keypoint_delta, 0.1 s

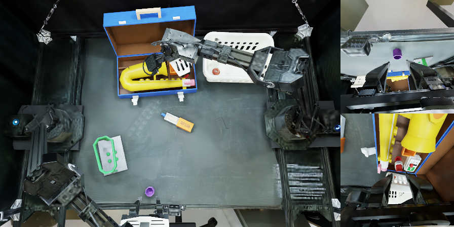R 39 752 361, 23 97 8, -33 0 94, 38. L -95 797 -137, -3 86 52, -100 -1 -3, 49. Camera 860, -2 98 22, 100 2 0

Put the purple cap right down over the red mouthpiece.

R500500500502500496499500504 L500500500495500499504501500
